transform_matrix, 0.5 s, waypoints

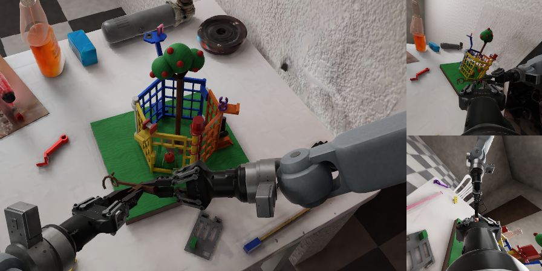R 434 88 137, 42 87 -25, 59 -5 81, 12. L 431 115 144, 47 -78 -41, -66 -62 43, 25. Camera 66 184 845, 51 -28 -81, -38 -92 8
right matrix: -0.694 0.589 0.415 0.434 0.482 -0.048 0.875 0.088 0.535 0.807 -0.251 0.137; gripper: 0.012
left matrix: 0.586 -0.657 0.474 0.431 -0.067 -0.623 -0.780 0.115 0.807 0.425 -0.409 0.144; gripper: 0.025

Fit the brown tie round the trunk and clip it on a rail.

right matrix: -0.694 0.589 0.414 0.433 0.482 -0.047 0.875 0.088 0.535 0.807 -0.251 0.137; gripper: 0.000
left matrix: 0.590 -0.656 0.471 0.412 -0.067 -0.621 -0.781 0.144 0.805 0.429 -0.410 0.159; gripper: 0.026
